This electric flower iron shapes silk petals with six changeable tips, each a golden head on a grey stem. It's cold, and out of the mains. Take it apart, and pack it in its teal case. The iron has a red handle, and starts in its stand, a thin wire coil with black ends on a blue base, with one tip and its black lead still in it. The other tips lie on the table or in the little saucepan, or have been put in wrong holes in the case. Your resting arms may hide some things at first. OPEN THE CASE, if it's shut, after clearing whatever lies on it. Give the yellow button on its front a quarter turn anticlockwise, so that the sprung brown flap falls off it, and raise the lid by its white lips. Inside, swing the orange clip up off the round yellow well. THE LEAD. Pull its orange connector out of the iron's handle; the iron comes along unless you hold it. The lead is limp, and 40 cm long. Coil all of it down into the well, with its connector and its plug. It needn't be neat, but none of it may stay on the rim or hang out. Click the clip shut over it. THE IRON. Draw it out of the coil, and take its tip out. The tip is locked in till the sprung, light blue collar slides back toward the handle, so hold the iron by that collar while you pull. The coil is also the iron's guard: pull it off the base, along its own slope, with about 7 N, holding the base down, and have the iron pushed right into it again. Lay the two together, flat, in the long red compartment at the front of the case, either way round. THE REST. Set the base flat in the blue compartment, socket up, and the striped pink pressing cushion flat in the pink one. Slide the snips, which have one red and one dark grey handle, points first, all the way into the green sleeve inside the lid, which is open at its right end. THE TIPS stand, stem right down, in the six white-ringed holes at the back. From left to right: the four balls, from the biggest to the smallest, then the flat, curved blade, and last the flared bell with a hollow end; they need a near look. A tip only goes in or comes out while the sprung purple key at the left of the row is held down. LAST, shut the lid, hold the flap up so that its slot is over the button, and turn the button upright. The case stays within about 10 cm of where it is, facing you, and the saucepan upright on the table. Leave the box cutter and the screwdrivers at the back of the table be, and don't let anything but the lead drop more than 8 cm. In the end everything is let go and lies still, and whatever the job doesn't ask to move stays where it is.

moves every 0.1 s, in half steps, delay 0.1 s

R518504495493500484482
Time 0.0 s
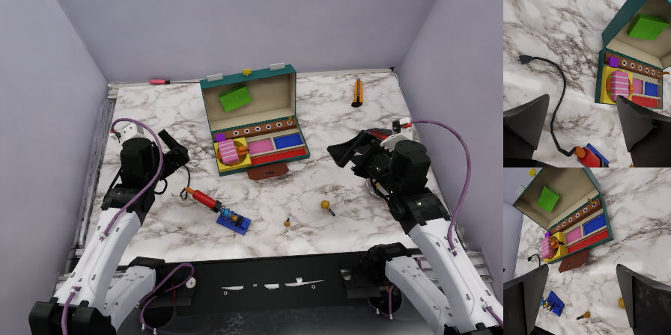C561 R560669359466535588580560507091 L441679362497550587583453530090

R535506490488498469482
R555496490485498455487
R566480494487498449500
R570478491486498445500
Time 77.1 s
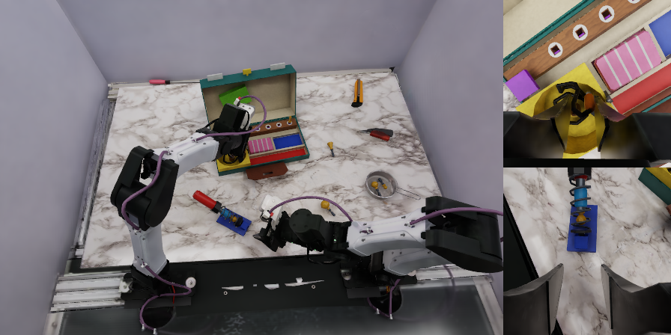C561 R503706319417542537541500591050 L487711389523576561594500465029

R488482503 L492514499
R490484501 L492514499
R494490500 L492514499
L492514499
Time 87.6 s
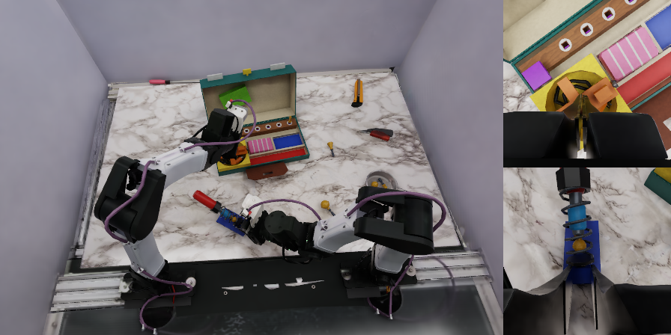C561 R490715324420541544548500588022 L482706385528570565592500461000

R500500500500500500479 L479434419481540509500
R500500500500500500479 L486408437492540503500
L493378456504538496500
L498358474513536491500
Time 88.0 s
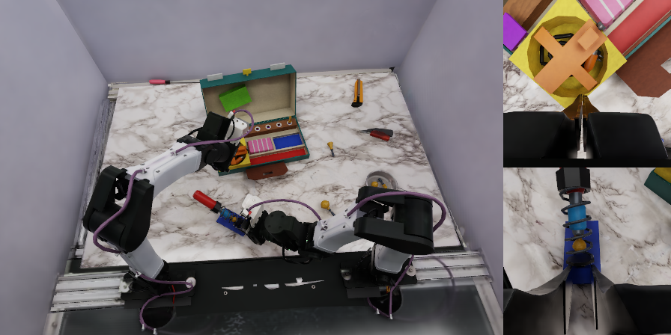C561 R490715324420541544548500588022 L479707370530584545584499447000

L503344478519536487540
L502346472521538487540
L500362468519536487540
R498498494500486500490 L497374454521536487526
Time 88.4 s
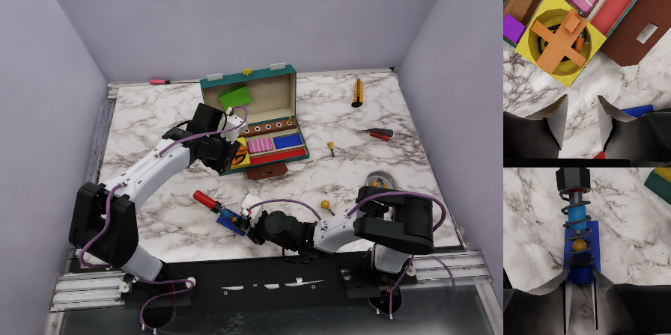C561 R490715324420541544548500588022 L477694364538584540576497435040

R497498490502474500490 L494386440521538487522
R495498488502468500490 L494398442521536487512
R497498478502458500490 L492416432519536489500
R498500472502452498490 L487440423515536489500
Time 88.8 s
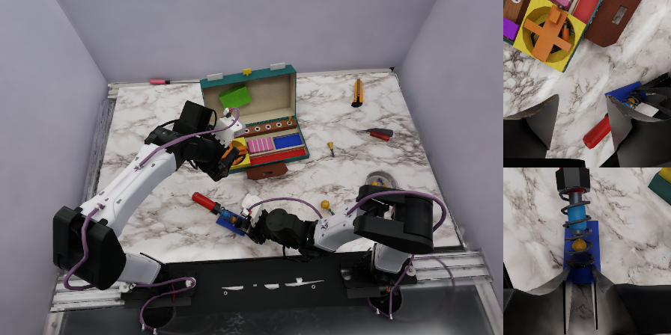C561 R490715324417541539543500590022 L476684356545581536566497425063

R498500468502450498490 L485458421513536491500
R502502468500450498490 L484460415511536491500
R506504468500452496490 L486458415513538489500
R508506471500456496490 L489460421513536489500
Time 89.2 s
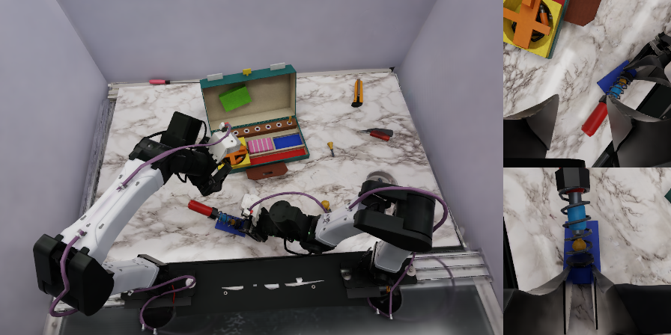C561 R489715323412540525527500596022 L473682343550581529555496417063

R510506471500454496490 L489470417515538489500
R512508473500454496490 L488476415515540489500
R512508475500458496490 L493480428515536489500
R515508477500458494490 L496494432517538487500
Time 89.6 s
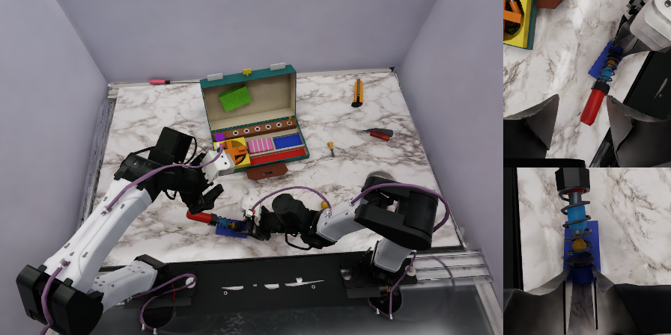C561 R490715321409540511512500599022 L469682331555581521542496409063

R515510479500456494490 L498512438519538487500
R515510481498462494490 L501510452517532487500
R517510483498462494490 L504510468519528487500
R517510487498462494490 L509510481521526485500
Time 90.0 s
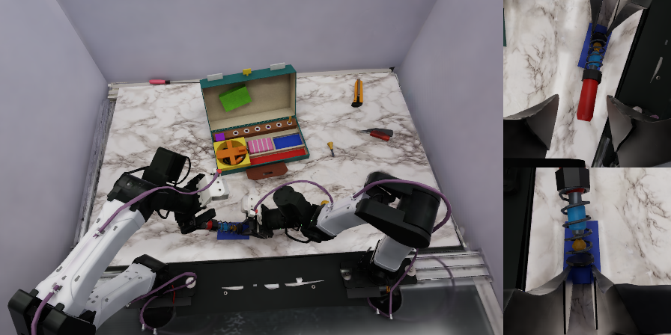C561 R491715320408540498497500600022 L467688320557581514529496404063

R512504503500470496490 L511524487517518487500
R507500516500480498490 L512522495515510487500
R503498516500488500490 L517500509517506487500
R501500512500492500490 L519494513517506487500
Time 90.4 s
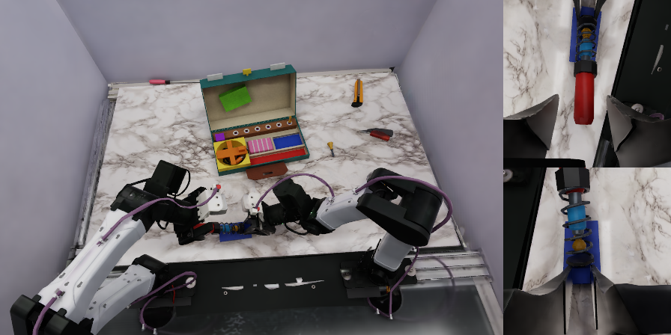C561 R492715321410541488487500599022 L465696315557581509524494403063

R499500510500494500490 L521490513517506487500
R499498508 L521490509515506487500
R499500508 L521488513515506487500
R499500508 L521486517517504487500
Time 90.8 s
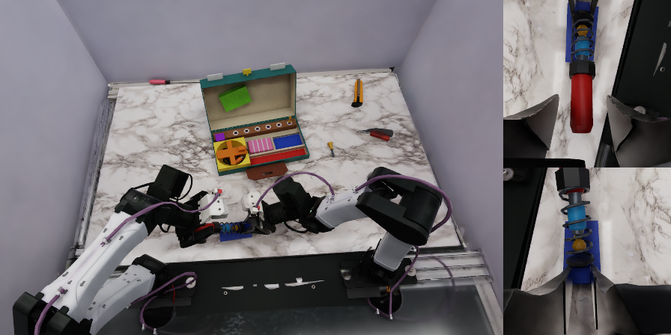C561 R492715321410541487486500599022 L466700315557582508523494403063

R499498508 L523488519517504487500
R499498508 L521484517515502487500
R500500506 L521484519515502487500
R500500504 L521484521517502487500
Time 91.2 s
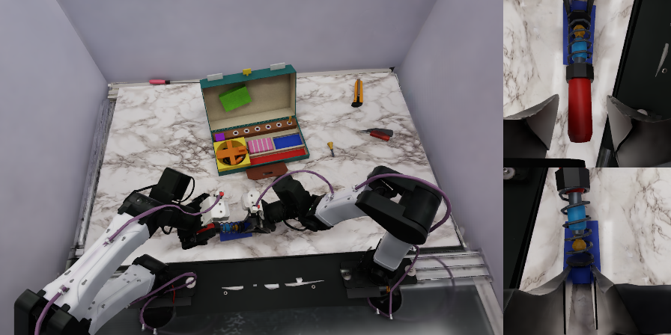C561 R492715322410541485483500599022 L467702314558581508522494403063

L521486521515502489500
L519482519515502489500
L517476521515502489500
L513476521515502489500
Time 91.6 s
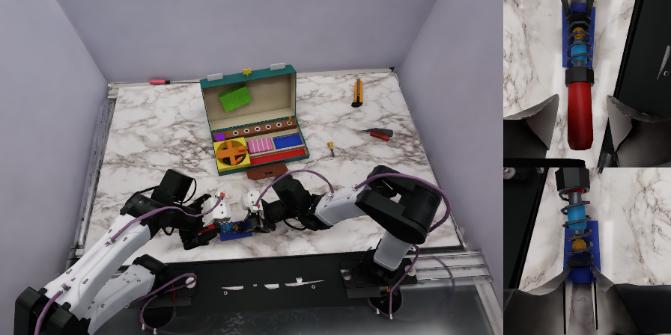C561 R492715322410541484483500599022 L468703314559581508522494403063

L513476519515502491500
L513476517515502491500
L513478517513502491500
L511478515513502491500
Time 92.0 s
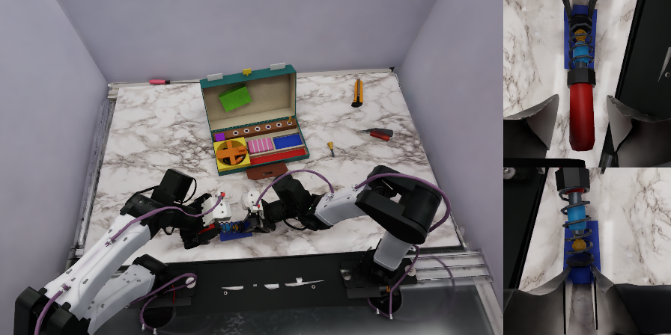C561 R492715322410541484483500599022 L468703315559580509522495402063

L509482511510500493500
L507486508508502493500
L504490504
L504494502
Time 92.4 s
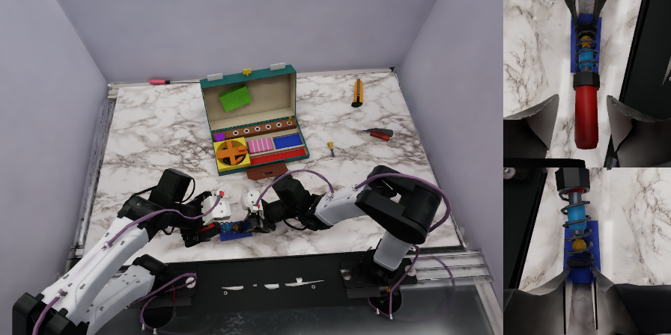C561 R492715322410541484483500599022 L469701317561578513522500402063

L504496500
L504496500
L502496500
hold
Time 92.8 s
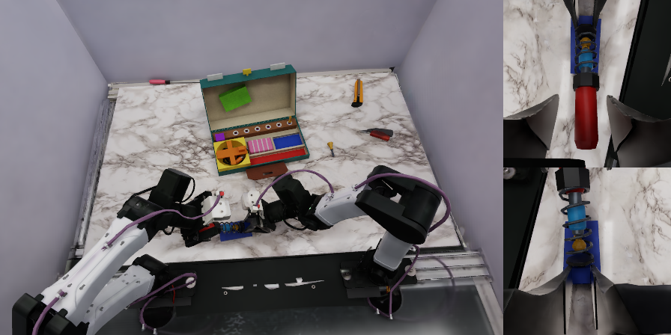C561 R492715322410541484483500599022 L469701317562577513521500402063

hold
hold
hold
L500498502500500500460
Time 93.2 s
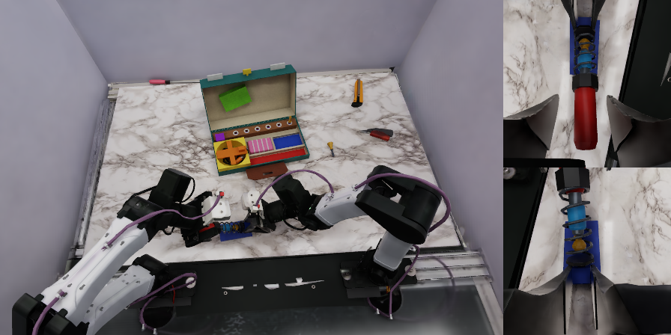C561 R492715322410541484483500599022 L469701317562577513520500402063

L500498502500498500460
L500498502500498500460
L500498502500498500474
L500498502500498500475
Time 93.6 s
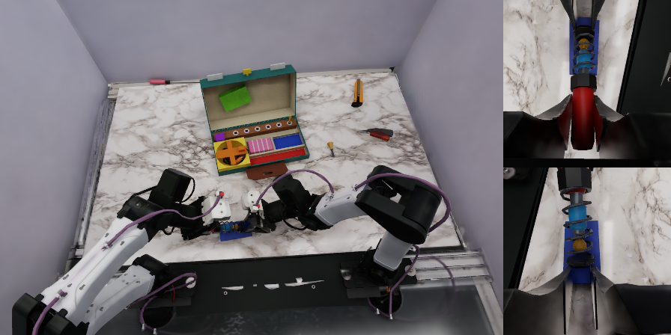C561 R492715322410541484483500599022 L469701316562577512520500402026

L500498502500498502475
L479496485495502510490
L458494469489506519490
L448484471491506519490
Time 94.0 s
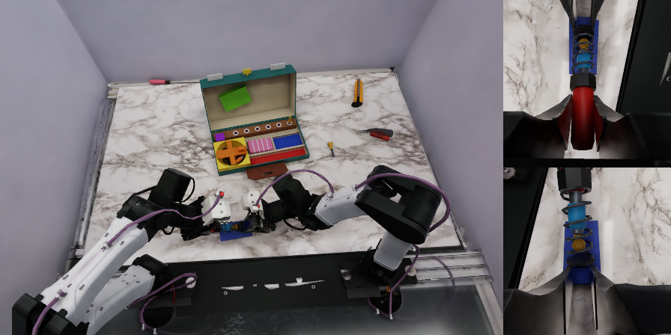C561 R492715322410541484483500599022 L469700316562578512520499402026

L448478477493504516490
L450476477495506512490
L454474473497508508490
L454476469496508504490
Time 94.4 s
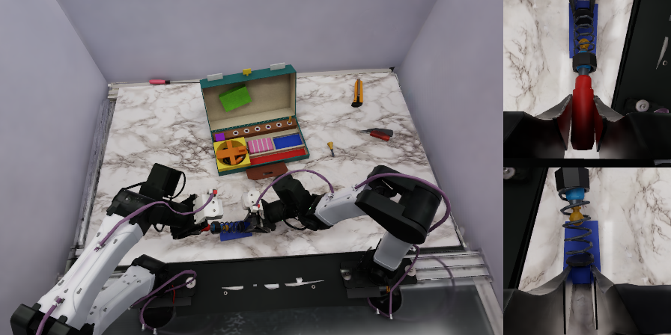C561 R492715322410541485483500599022 L462696315557581511520499402026

L456476467496510502490
L456474465494510500490
L460474465494512498490
L459474463494512498490
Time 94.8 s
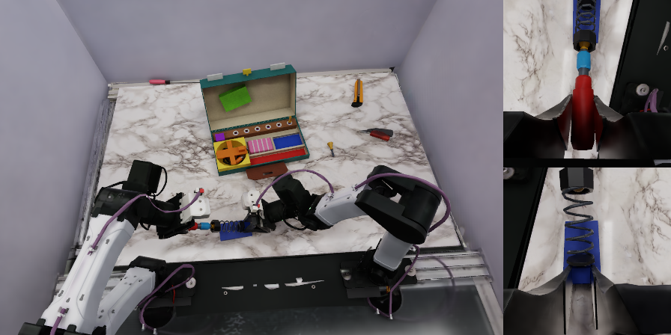C561 R492715322410541485483500599022 L455691314556582513521501402026

L463476462492514499490
L468474464494514496490
L472472468494514494490
L480482493505510486490
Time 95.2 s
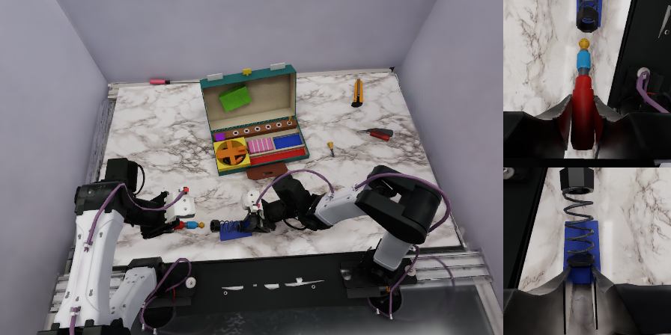C561 R492715322410541485483500599022 L447686314554583514521503402026

L487496519515508481490
L500520536520498471490
L511538545522488463490
L519556549521482455490
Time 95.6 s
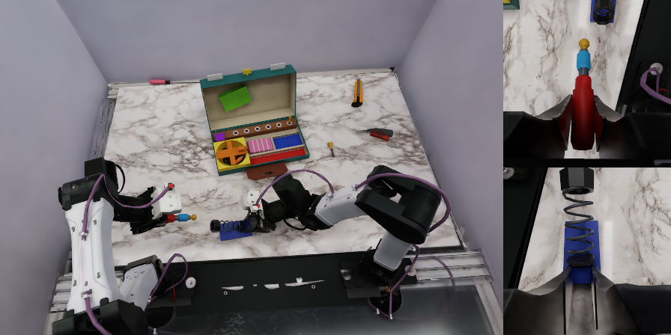C561 R492715322410541485483500599022 L442686318559578522524509403026

L521562553521478453490
L522558557523478452490
L520554559525476452490
L518554555523476450490
